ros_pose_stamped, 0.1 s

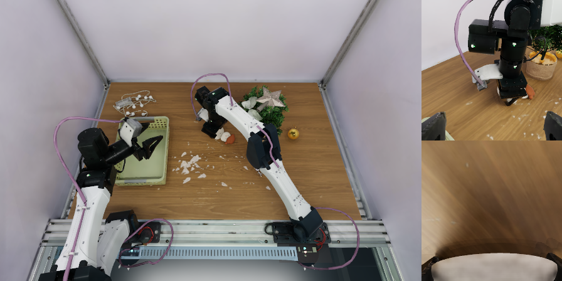R 430 -4 19, 11 -4 -99, 82 -57 11, 68. L 273 211 251, 70 -69 -18, -71 -71 0, 66. Camera -112 19 849, 51 0 -86, 0 -100 0
right_pose: {position: {x: 0.4296, y: -0.0035, z: 0.0193}, orientation: {x: 0.884, y: 0.463, z: 0.039, w: 0.044}}
right_gripper: {position: 0.0679}
left_pose: {position: {x: 0.2725, y: 0.2110, z: 0.2511}, orientation: {x: 0.711, y: -0.292, z: 0.591, w: 0.246}}
left_gripper: {position: 0.0655}

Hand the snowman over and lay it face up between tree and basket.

right_pose: {position: {x: 0.4305, y: -0.0028, z: 0.0212}, orientation: {x: 0.884, y: 0.464, z: 0.042, w: 0.044}}
right_gripper: {position: 0.0604}
left_pose: {position: {x: 0.2725, y: 0.2110, z: 0.2510}, orientation: {x: 0.711, y: -0.292, z: 0.591, w: 0.246}}
left_gripper: {position: 0.0657}
